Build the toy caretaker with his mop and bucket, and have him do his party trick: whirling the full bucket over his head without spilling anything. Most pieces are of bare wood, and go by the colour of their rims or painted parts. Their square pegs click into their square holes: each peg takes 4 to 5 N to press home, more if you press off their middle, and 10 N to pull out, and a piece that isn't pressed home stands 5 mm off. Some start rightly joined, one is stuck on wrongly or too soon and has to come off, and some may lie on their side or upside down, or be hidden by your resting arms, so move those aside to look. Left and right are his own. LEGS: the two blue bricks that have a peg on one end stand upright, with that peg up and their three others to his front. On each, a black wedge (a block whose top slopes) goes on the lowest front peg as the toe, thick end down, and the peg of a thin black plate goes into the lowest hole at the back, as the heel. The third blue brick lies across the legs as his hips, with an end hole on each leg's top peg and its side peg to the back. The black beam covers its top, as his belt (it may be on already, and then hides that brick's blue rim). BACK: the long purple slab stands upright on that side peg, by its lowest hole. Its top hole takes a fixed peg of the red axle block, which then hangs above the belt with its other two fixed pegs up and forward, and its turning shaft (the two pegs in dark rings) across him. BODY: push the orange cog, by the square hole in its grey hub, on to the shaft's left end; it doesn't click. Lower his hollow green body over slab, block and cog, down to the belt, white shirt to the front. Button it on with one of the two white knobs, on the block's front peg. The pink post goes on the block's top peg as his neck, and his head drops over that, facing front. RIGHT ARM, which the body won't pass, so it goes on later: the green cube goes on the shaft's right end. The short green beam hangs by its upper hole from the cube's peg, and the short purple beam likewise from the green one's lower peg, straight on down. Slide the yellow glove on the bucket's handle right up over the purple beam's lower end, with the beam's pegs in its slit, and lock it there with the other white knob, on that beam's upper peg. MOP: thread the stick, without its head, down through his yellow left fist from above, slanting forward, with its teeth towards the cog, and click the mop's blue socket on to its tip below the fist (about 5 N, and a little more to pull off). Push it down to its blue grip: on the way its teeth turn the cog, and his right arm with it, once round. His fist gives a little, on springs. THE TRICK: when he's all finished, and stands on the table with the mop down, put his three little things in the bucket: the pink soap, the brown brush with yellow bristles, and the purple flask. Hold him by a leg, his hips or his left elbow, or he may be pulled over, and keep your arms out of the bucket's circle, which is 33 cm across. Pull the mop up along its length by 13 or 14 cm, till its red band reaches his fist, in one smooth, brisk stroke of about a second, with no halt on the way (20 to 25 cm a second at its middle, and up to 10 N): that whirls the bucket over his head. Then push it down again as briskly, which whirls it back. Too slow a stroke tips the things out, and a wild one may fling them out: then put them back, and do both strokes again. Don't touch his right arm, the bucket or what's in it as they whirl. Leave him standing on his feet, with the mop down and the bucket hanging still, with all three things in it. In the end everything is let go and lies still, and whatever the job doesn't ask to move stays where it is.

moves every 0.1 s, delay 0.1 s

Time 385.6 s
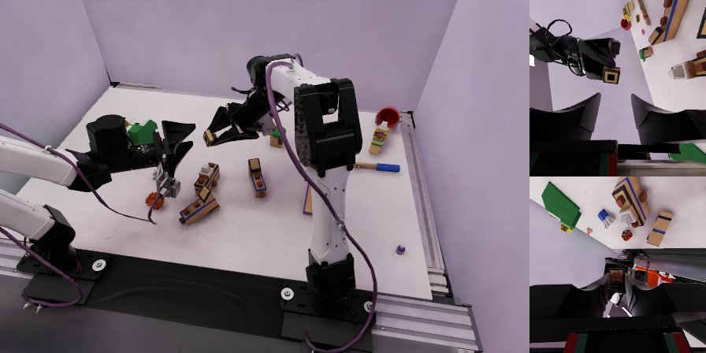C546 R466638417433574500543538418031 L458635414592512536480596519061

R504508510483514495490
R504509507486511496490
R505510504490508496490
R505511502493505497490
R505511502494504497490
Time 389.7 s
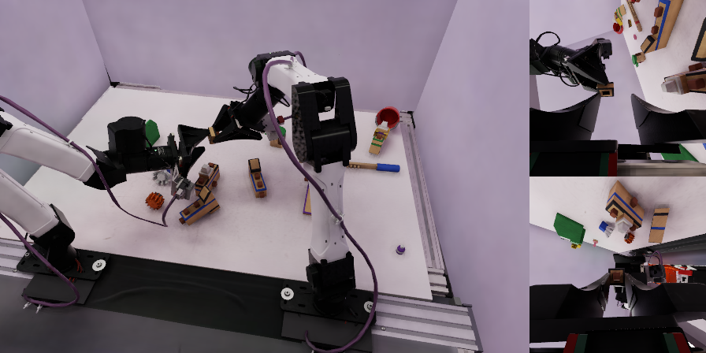C546 R468640420437577497532523408031 L465641416591518536476596513061

R498500498 L508480502503501496500
R498500498 L508480502503501496500
R498500498 L508480502503501496500
R498500498 L508481502503501496500
R498500498 L508482502502501496500
R497500498 L505488501501501497500
R498500498 L502497500
R498499498 L501498500
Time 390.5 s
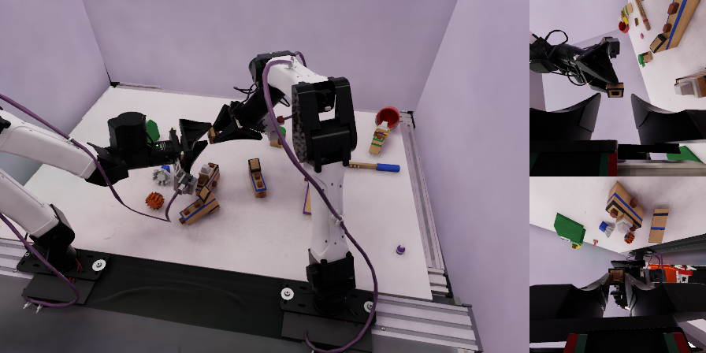C546 R468640420437577497532523408031 L467636417592515536479597515061

R498499498 L501498500
R498499498 L501498499
R497499498 L501498499
R498500498 L501498500
R498500498 L501498500
R498499498 L501498500
R498499498 L501498500
R498499498 L501498499
R498499498 L501498499
R498499498 L501498499
R498499498
R498499498 L501498499
R498500498 L501498500
L501498500
L501498500501501500460
L501499499501501500460
L501499499500501500468
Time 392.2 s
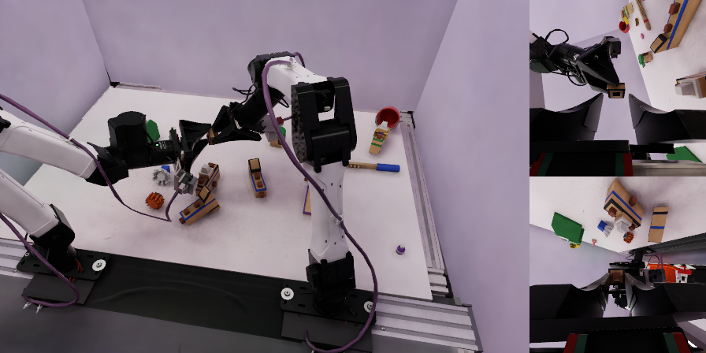C546 R468641419436577496532522408031 L467636417592514536479597515041

L501498499501501500490
L501498499501501500490
L501498499501501500490
L501498499
L501498499
L501498499
L501498499
L501498499
L501498499
L501498499
L501498499
L501498499
L501498499
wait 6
R500499501501500500520
R500499501501500500520
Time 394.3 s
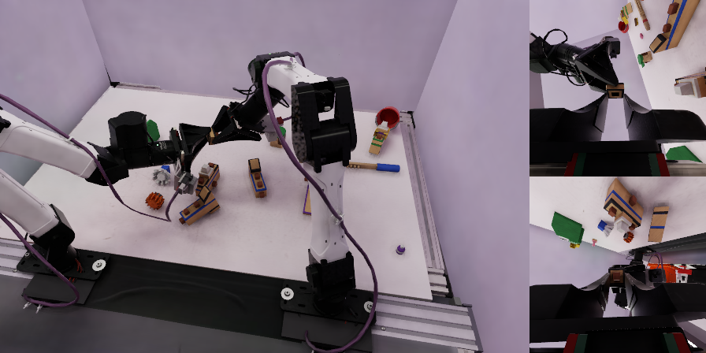C546 R468640419436577496532522408032 L467636417592515536479597515030

R500499501501500500517
L497502502
L495506502499497500490
L495506503499497500490
L495506503499497500490
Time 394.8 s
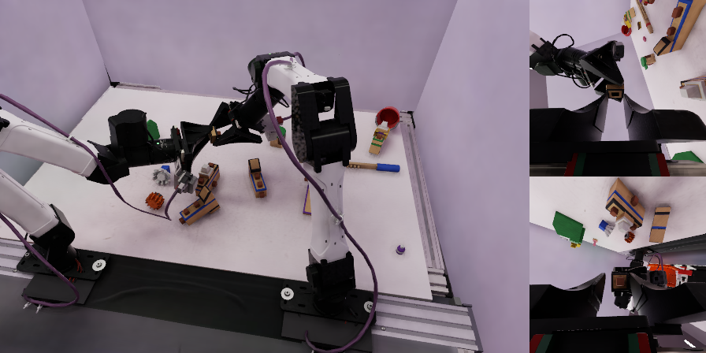C546 R467640420436577497532523408050 L468634416593513533480597517030

R508490499 L495507502498497501490
R516481500 L495508502498497501490
R525477500503497498500 L495509502498497501490
R530472501508494496500 L495509502498497501490
R527487502514490494500 L487503510501496498490
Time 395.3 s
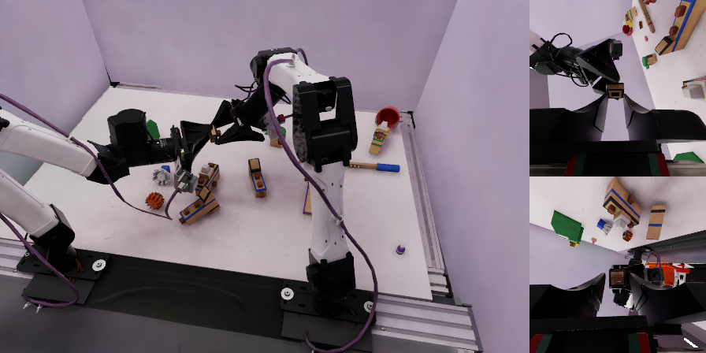C546 R471636420437577497534524409050 L468634416594512533481597518030

R520505499517487491500 L479497518504495496490
R514517498519484489512 L471492524507494494490
R513522498521483487512 L465493527509493493490
R512521502524482487509 L473502517506494496490
R510520503525481487500 L483510507502496499490
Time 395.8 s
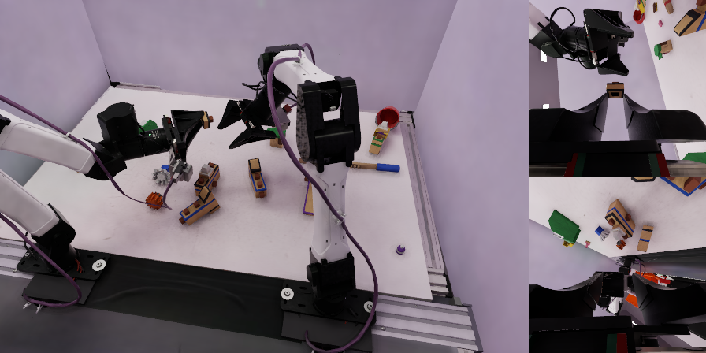C546 R476641419444583499548532419061 L462627423593501537488596526030

R511517505526480487500 L491516502498498501490
R512516507526481487500 L492520502496497503490
R513516508526481486500 L492523503495497503490
R514516508525481486500 L491524504495496504490
R514515510525480486500 L491524504495496503490
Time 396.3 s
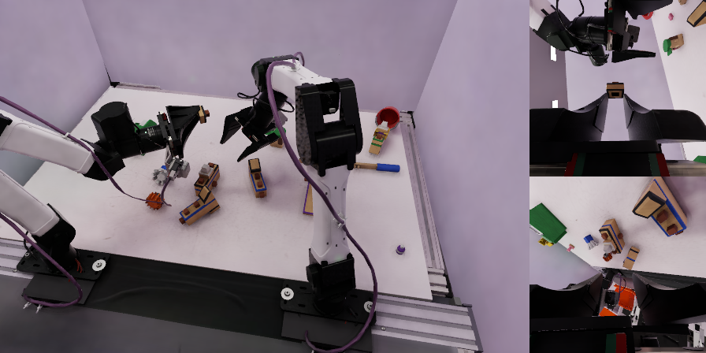C546 R479650417456589508571541443061 L462624423593497536491595531030

R515514511525480485500 L491524504495496504490
R516513512525480485500 L491524505495496503490
R516512512525480484500 L491525505494495504490
R516510514524480484500 L491525505494495504490
R516509515524480483500 L490526505494495504490
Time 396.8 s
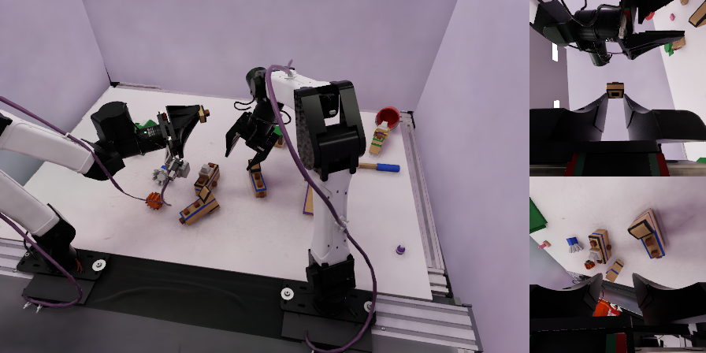C546 R483658417466592518587538470061 L462623422594496535492594532030

R517509516524481483500 L491526505494495504490
R518509516523481483500 L490526505494495504490
R519507517523481482500 L491526505494495504490
R518506519523481482500 L490526505494495504490
R518506520523482481500 L490526505494495504490
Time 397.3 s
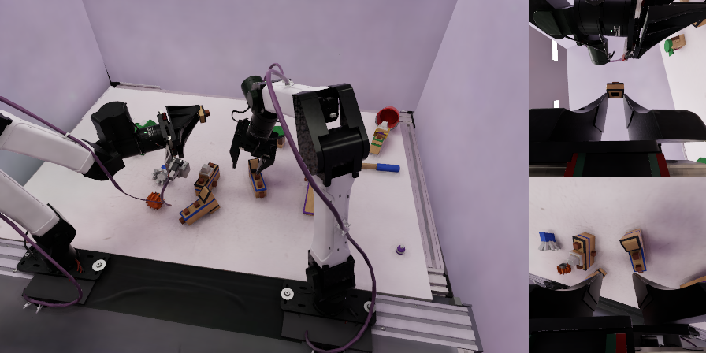C546 R488665418476593529597525498061 L462623422594496535492594532030

R517505520522483481500 L491526505494495504490
R514501520518487485500 L491526505494495504490
R511499520516490488500 L490526505494495504490
R509498519514492490500 L490526506494495504490
R508500517513494491500 L490526505494495504490
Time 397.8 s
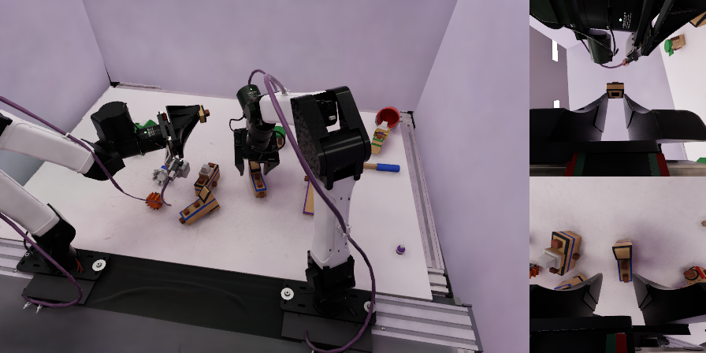C546 R491669419484591537598511516061 L462623422594496535492594532030

R506500515512494492500 L491526505494495504490
R506499515512495492500 L491526505494495504490
R506499515511495493500 L491526505494495504490
R505497515510496494500 L490526505494495504490
R504494514509498495500 L490526505494495504490
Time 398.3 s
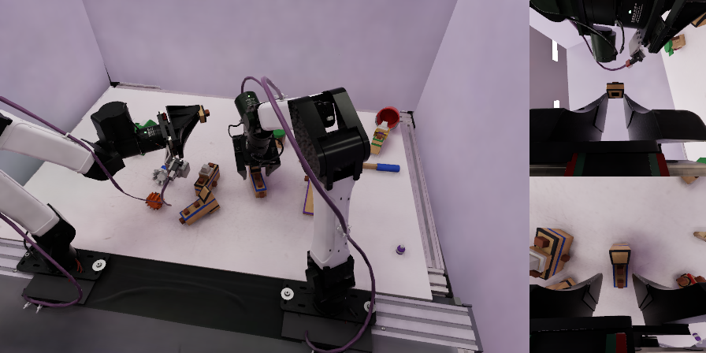C546 R493673420487590541597502524061 L462624422594496535492595532030

R504493513508499496500 L491523506494495504490
R503493512507500497500 L493518507495495503490
R503493511506500498500 L493518507495496503490
R504493510506500498500 L493518507495496503490
R503493510506500498500 L493518507495496503490
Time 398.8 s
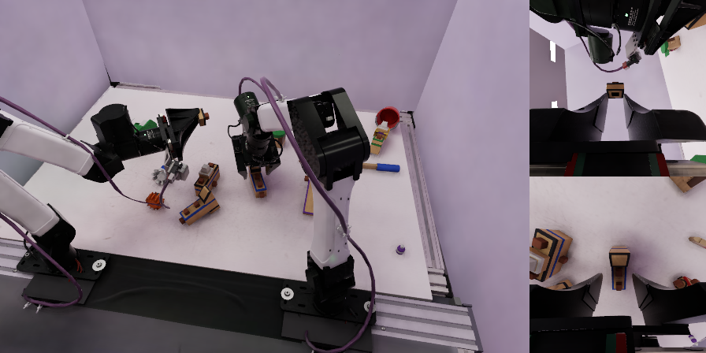C546 R493673421488589544597500526061 L461625422594498535491595531030

R504493509505501498500 L493518507495495503490
R503493510505501498500 L493518507495495503490
R503493510505501498500 L493516506496496502490
R503493509505501498500 L493515505496496502490
R503493510505501498500 L494514505496496502490
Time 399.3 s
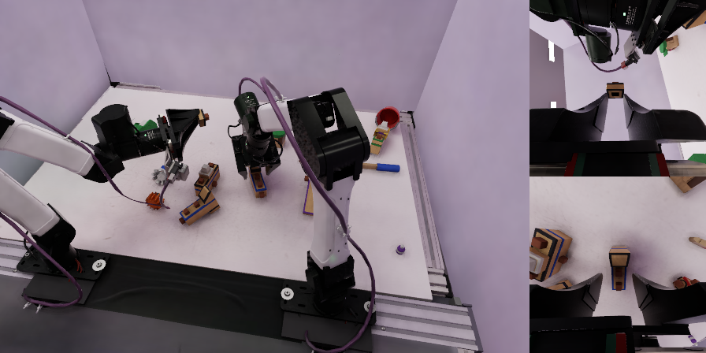C546 R493673421488589544596500526061 L461627422593499536490595530030

R503493510505501498500 L494512504497496502490
R503493510505501498500 L494511504497497502490
R503493510505501498500 L494512504497497502490
R504493509505501498500 L495511504497497502490
R503493509505501498500 L495511504497497502490
R501493508505500499500 L495511504497497502490
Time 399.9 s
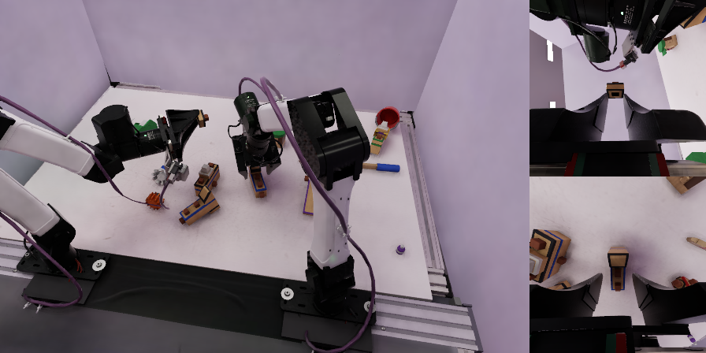C546 R494673422490589545597498526061 L461627423593499536490595529030

R501494507504500500500 L495511503497497502490
R500494506503500500500 L495512504497497502490
R500494505503500500500 L495512504497497502490
R501494505 L495512503497497502490
R501495505 L495511503497497502490
R501494505 L495511503497497502490
R500494505 L495511503497497502490
R500494505 L495512503497497502490
R498501511503501501500 L495511503497497502490
R497505516504501501500 L495511503497497501490
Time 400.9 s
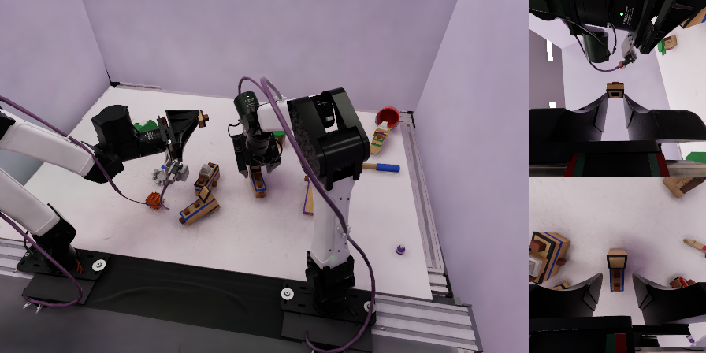C546 R494672423490588546597498526061 L461627423593499537489595529030

R496507517504501502500 L496509503497497501490
R497512517503501501500 L496509503497497501490
R498515516 L496508503497498501490
R498514514 L497508503497498501490
R499513513 L497508503497498501490
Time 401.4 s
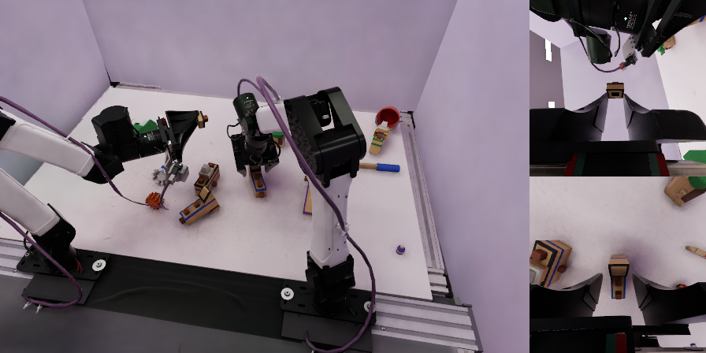C546 R492675426489587548597498526061 L460628423593500537489595529030

R499511513 L497508503497498501490
R499510513 L497508503497498501490
R499511513 L497508503497498501490
R500509512 L497508503497498501490
R500505511 L497507502498498501490
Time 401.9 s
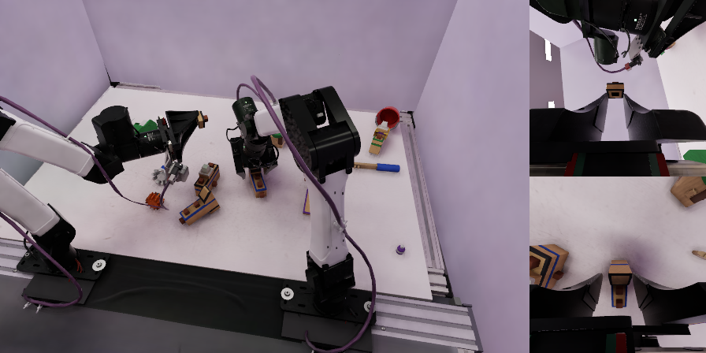C546 R491679427489587548597498526061 L460628423593500538488595528030

R500502510 L498506501
R501501510 L499503500
R501501509
R501501509
R501502509
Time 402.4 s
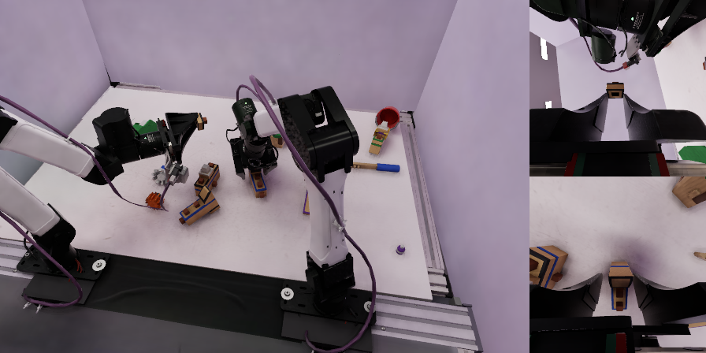C546 R491679428489587548597498526061 L459630424592501539487595527030

R501502509
R501502509
R501502509
R501502508
R501501508
R501498508
R501498508
R501498508
R501498508
R501498508
R501498508
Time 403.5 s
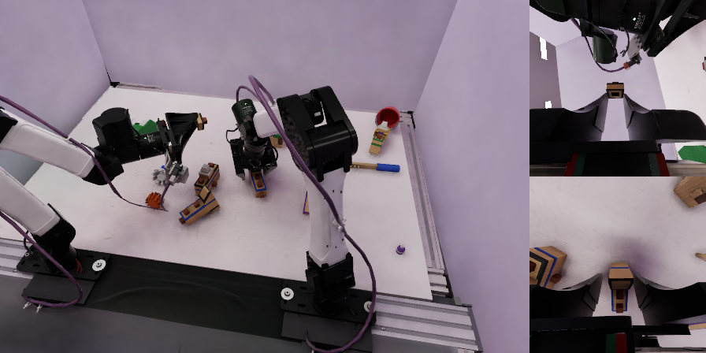C546 R491680428489587548597498526061 L459630424592501539487596527030

R501499506
R500499503
hold
hold
hold
R500500501500500500460
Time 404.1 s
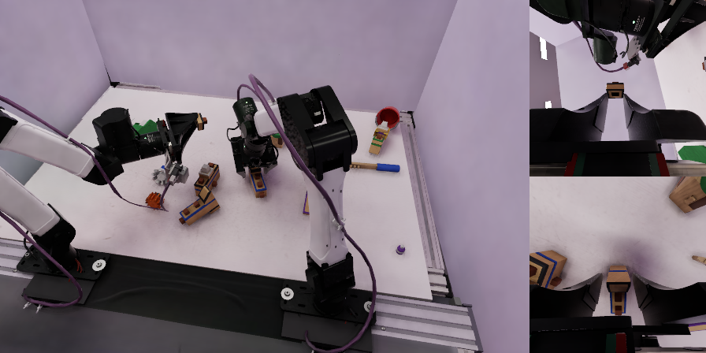C546 R491680430489586549597498526061 L459630424592501539487596527030

R500500501500500500460
R500500501500500500469
R500500500500500500489
R500500500500500500489
R500500500500500500489
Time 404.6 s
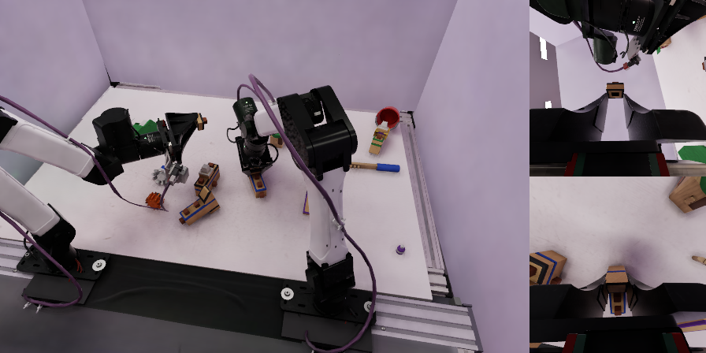C546 R491680430489586549597498526031 L459630424592501539487596527030

R500489501
R499477501
R499464500497502503490
R499455497495505506490
R499463491491508511490
R498473486488512516490
R497482482485514519490
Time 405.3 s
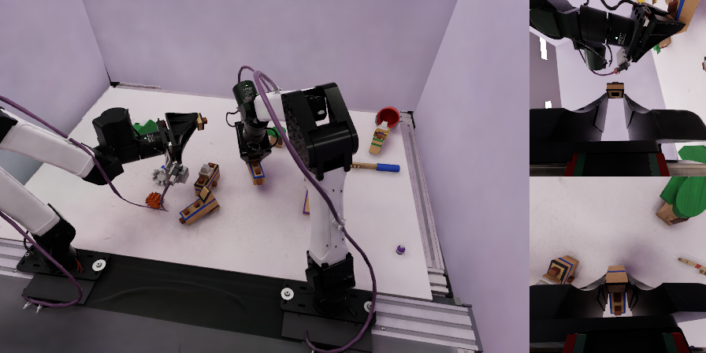C546 R491669433486587547598504521031 L459630424592501539487596527030

R494485482483515520490
R491483485484516521490
R489483486483516521490
R489487485482516521490
R490489484480516521490
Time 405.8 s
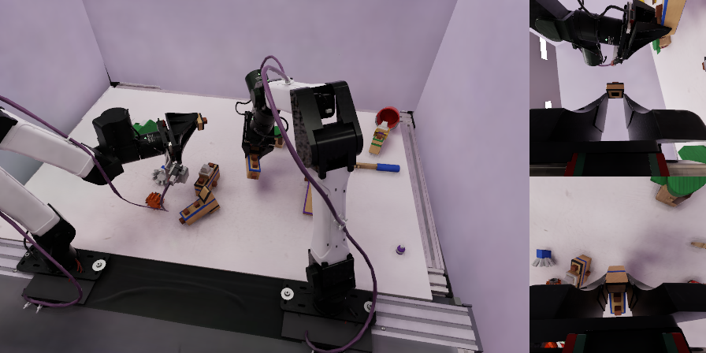C546 R491664432477589539597524503031 L459630424592501539487596527030

R490490484479516521490
R490488484479516520490
R489486485479516520490
R489483485479516520490
R489482485478516521490
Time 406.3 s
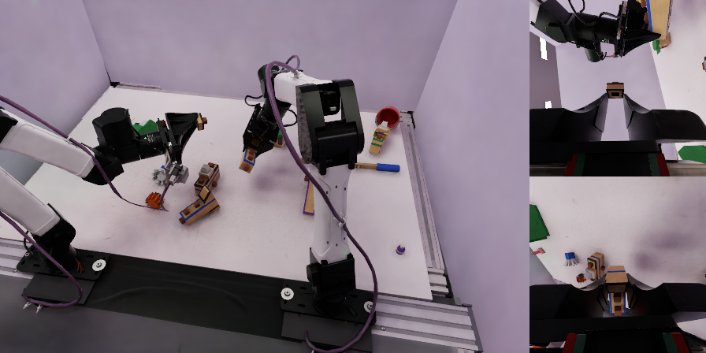C546 R489660431464589528588543477031 L459630424592501539487596527030

R490481486478517521490
R491480486477517520490
R491479487477516520490
R491477488477516520490
R491476488476516521490
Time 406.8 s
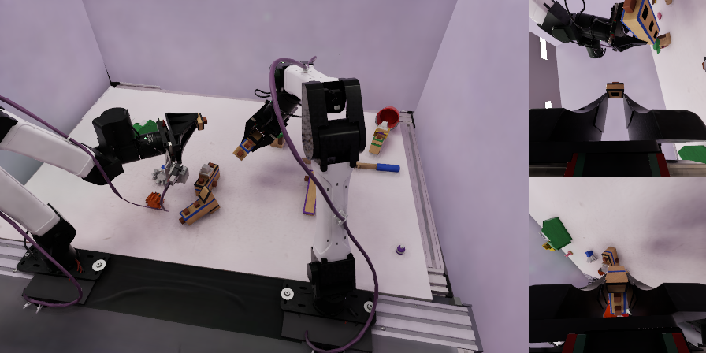C546 R489654431452585521572552453031 L459630424592501539487596527030

R492475488476516521490
R493473489475515521490
R493472489475515521490
R494471490475515521490
R495470490474515521490
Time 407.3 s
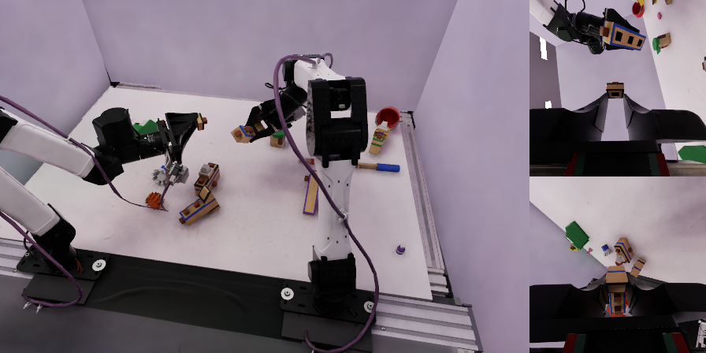C546 R489647432441579516553553433031 L459630424592501539487596527030

R495469491474515521490
R496468492474514521490
R497467492473514522490
R498466493473514522490
R499466494473514522490
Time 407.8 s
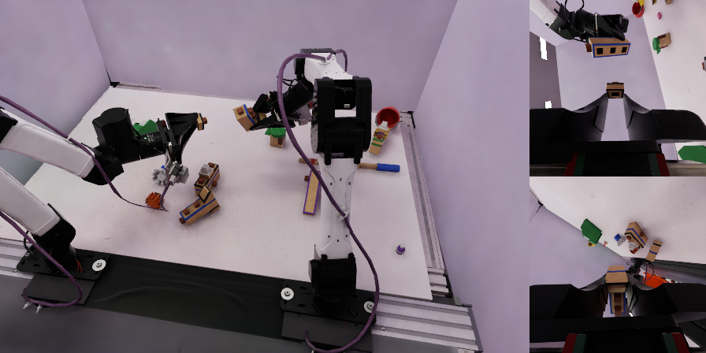C546 R491638434429570512528543414031 L459630424592501539487596527030

R497473492478510518490
R495480490483506514490
R493486489487503511490 L514501506
R492489490490501509490 L525502510499501499490
R493490491491501508490 L533502515
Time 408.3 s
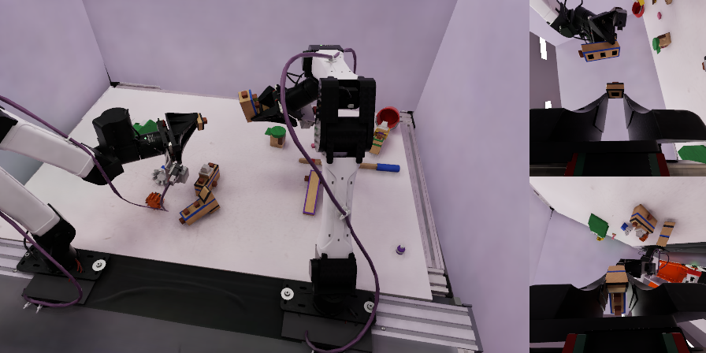C546 R492633435424564510517535408031 L461632424592503539486596525030

R493491491491501508490 L535496517
R494491491492501507490 L525487514503499496490
R494491491492500507490 L521485510503499496490
R494492491492500507490 L519486508503499497490
R494492491492500507490 L520487507502499497490
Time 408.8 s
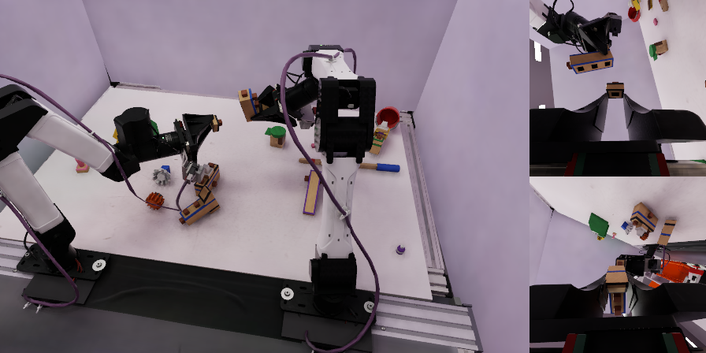C546 R492633435424564510516535408031 L469634427592504539486596524030

R494491491493500507490 L519489507502499497490
R494491490493500507490 L517492507
R494491490493500507490 L516493507
R494491491493500507490 L516491507
R494491490493500507490 L516489506
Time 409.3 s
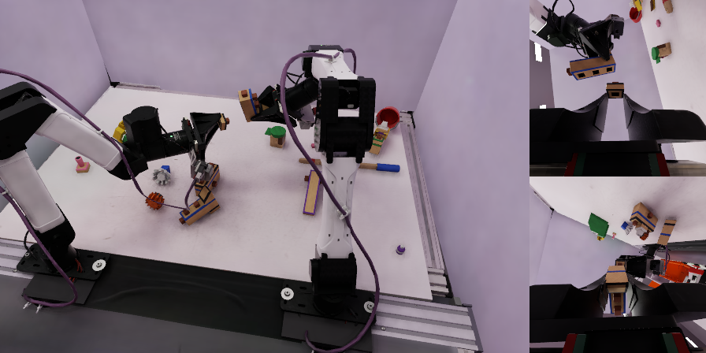C546 R492633435424564510516534408031 L473633428592504539486596524030

R494491490493500507490 L514490505
R494491491493500507490 L511491505
R494491490493500507490 L509493505
R494491490493500507490 L508494505
R494491491493500507490 L508493504
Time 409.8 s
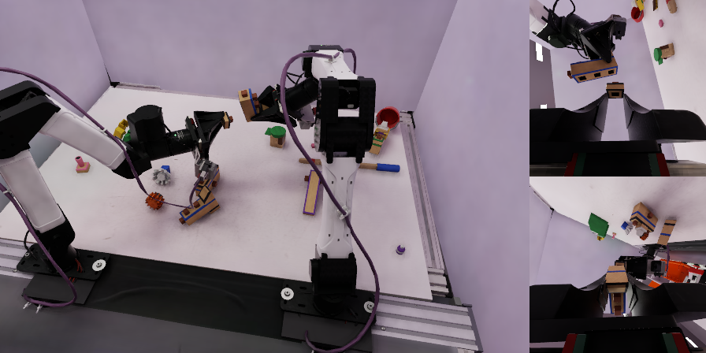C546 R491633435424564510516534408031 L475632429592503540486596525030

R494491490493500507490 L508493504
R494491490493500507490 L508492504
R494491490493500507490 L508492504
R494491490493500507490 L508492504
R494491491493500507490 L508492504
R495492491493500506490 L508492504
R496494493494500505490 L507493503
R497495494496500503490 L505496502
R497496496497500503490 L505496502
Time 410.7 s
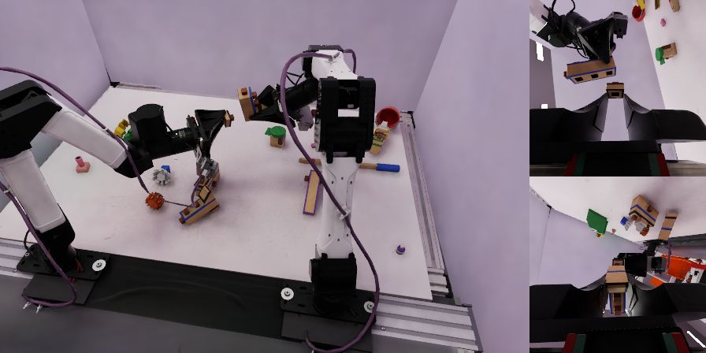C546 R491632433421561508515531406031 L476631429592502540487596525030

R497496496497500503490 L504496502
R497496496497500503490 L503496501
R497496496497500503490 L503496501
R497497496497500502490 L503496501
R497497496497500502490 L503496501
R498497497497500502490 L502496502
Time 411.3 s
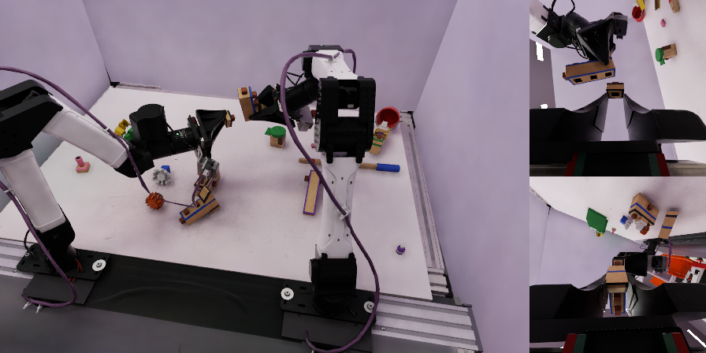C546 R491632433421561507515531406031 L476632429592502540487596525030

R498497497 L502496501
R498497497 L501496501
R498498498 L501497501
R498498498 L501497501
R498498498 L501497501
R498498498 L501497500
R498498498 L501498500
R499498499 L505495501
R500499499499500501490 L509493502501501498490
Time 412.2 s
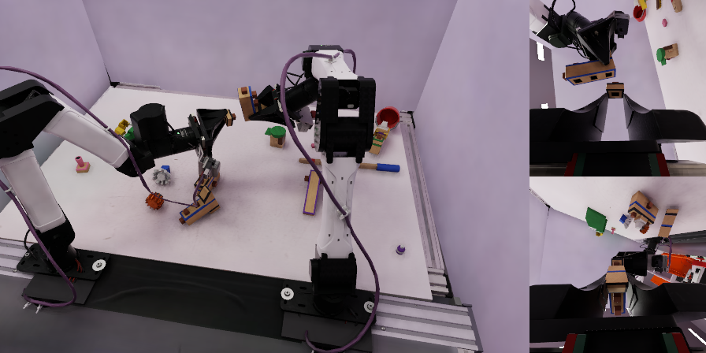C546 R490631433420560507515530406031 L477631430592501540488596525030

L510492502
L508496502
L506499501
L506499501
L506500501
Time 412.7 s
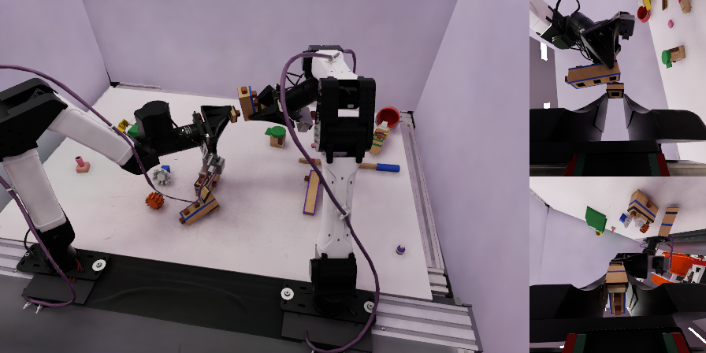C546 R490631433420560506515530406031 L480629430592499539490596527030

L505500500
R500500500 L505500500
R499500500 L505500499
R498500499 L506500499499501501490
R497500499 L506500499
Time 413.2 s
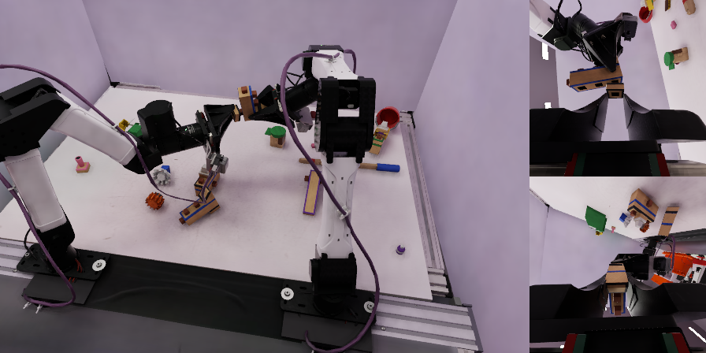C546 R490631433420560506514529405031 L482628430592498539490596527030

R496500498 L506500498500502501490
R496500498 L505500498
R497500498 L504500498
R497500498 L504500497
R496500498 L504500497
R496500498 L504500497
R497500498 L504500497
R497500498 L504500497
R496500498 L504500497
R496500498 L504500497
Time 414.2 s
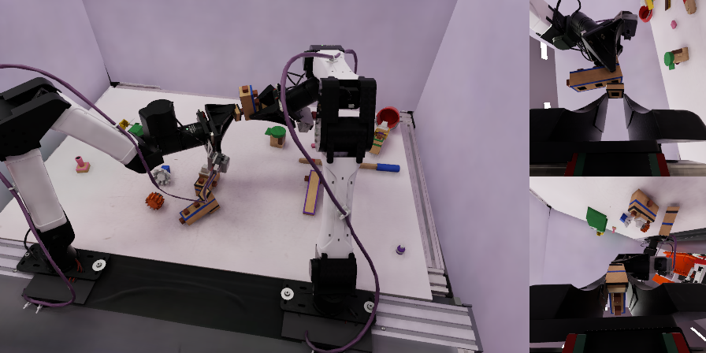C546 R491631433420560507513529405031 L483628430592499539490596527030

R496500498 L503500497
R496500497 L503500497
R495500497 L503500497
R495500497 L503500497
R495500497 L502500497
R495501497 L502500497
R495500497 L502500497
R495500497 L502500497
R495500497 L502500497
R495500497 L502500497
R495500497 L502500497
R495501497 L502500497
R496500497 L502500497
R496499497 L502499497
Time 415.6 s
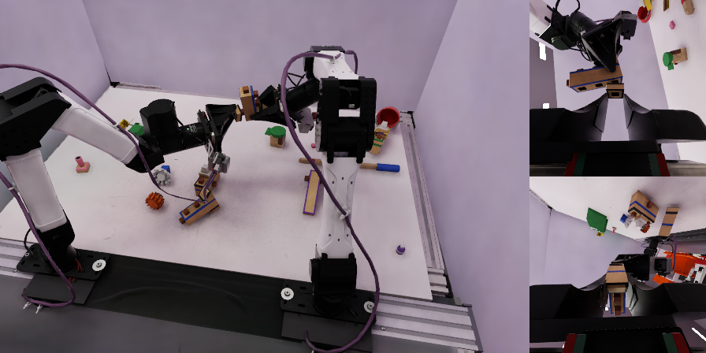C546 R491632433420560507513528405031 L483628431592500539489596526030

R496497497 L502497497
R496497497 L502497497
R496497498 L505498493500504500490
R496496499502498500490 L508498489500506500490
R496496500503498500490 L509499488499507501490
R496495501503499501490 L509500486499508501490
R496496501503498500490 L510497485500508500490
R495497500503498500490 L510495483501508499490
R495497500 L510494483501508499490
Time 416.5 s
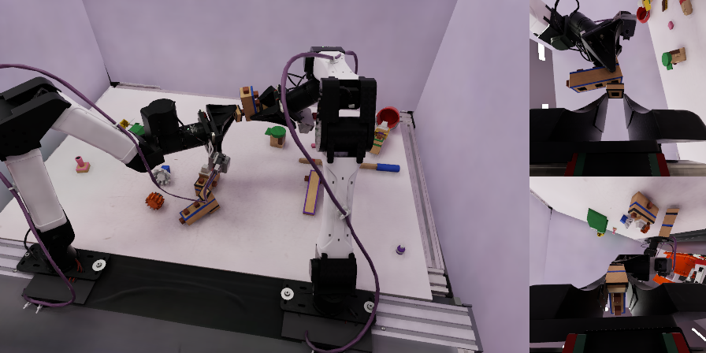C546 R491632433420560507513529405031 L483629431592501539488596525030

R495498500 L510492483502509499490
R496499500 L510489482502509498490
R496500501502498499490 L510487481503509498490
R496500501 L510485481503509497490
R496500501 L510485481503509497490
R496500501 L510486481503509497490
R496500501 L510486481503509497490
R496500501 L510485481503509497490
R496500501 L510485481503509497490
R496500501 L510485481503509497490
R496500501 L510486481503509497490
R496500501 L510486481503509497490
R497499502503499499490 L511487479502511498490
R498499504503499499490 L513489477501513499490
R498499504503499499490 L513489477501513499490
R498498504503499499490 L512489477501513499490
R497498503503499500490 L511488478502512498490
R496498503503499500490 L511488478502512498490
R496498503503499500490 L509488480502511498490
R496498503503499500490 L509488480502511498490
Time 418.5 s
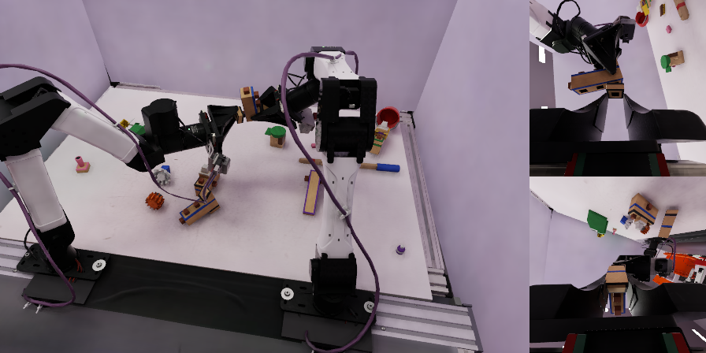C546 R492632433421560507513529405031 L484629430593502537488596525030

R496498504503499500490 L509488480502511498490
R496498503503499500490 L509488480502511498490
R496498503503499500490 L509488480503516494490
R495498503503499500490 L509488480505521491490
R495497502503499500490 L509490483506526489490
R495497501503498500490 L508491484507528487490
R494497499 L507491486506529486490
R493495498501498501490 L506492489505528487490
R491495496500497502490 L505492490503521490490
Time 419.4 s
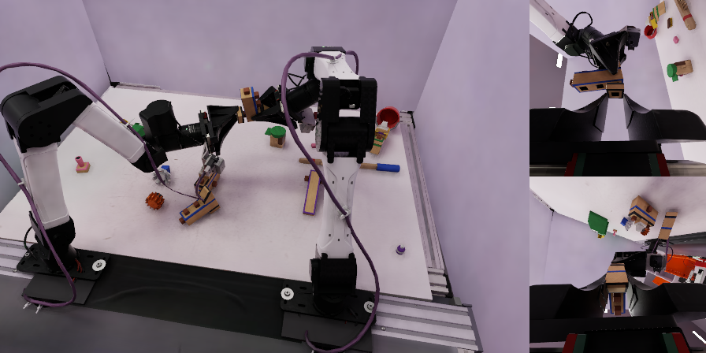C546 R492633434421561509513530405031 L485630431598490517505595531030

R490494493499497503490 L503492491502514493490
R487493491499496503490 L503492491501508496490
R485493490499495504490 L503492492501506497490
R483493490499495504490 L504492493501505498490
R481492488499494504490 L505491492501505498490
